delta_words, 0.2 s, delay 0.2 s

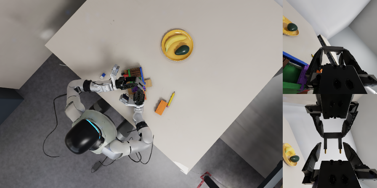R -9 1122 88, 5 -60 80, -9 -80 -60, 66. L -24 1105 109, 97 -21 11, -10 -79 -60, 56. Camera 1327, 0 100 4, 100 0 0

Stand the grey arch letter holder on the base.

R left 1 down 11 near 16 tipaway 1 open 1 L up 1 away 1 tipaway 0 close 42
